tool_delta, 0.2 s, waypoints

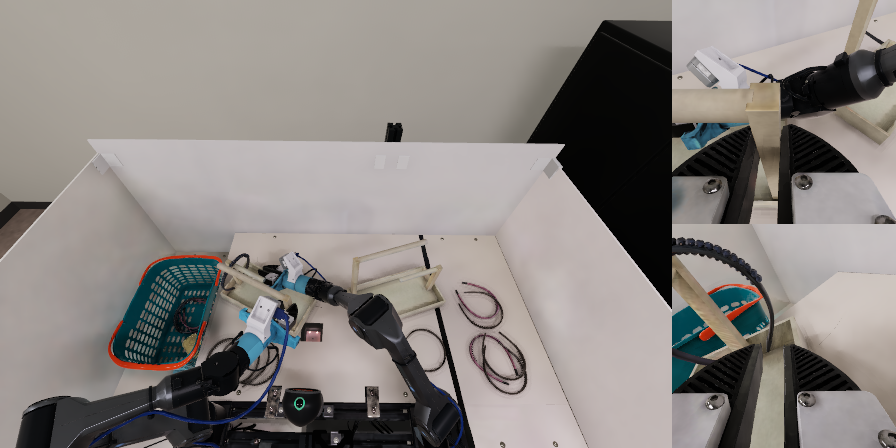R -249 861 491, -89 21 41, 46 41 79, 15. L -125 724 304, 39 50 77, 89 1 -46, 15. Camera 923, 1 77 64, 100 -1 0

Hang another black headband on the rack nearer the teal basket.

R506505473495502505501 L500500500500500500485
